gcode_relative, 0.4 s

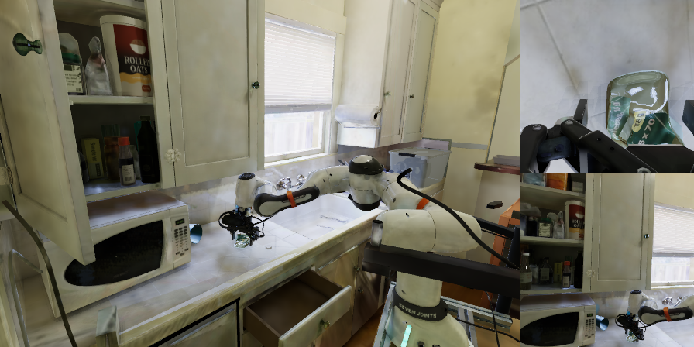R 702 -112 21, 17 -11 -98, 97 19 15, 88. Camera 1 806 632, 53 -81 -24, -84 -55 0

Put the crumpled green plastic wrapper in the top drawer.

G91 G1 X0.0 Y0.0 Z0.0 A0.1 B-0.1 C0.2 S48.2
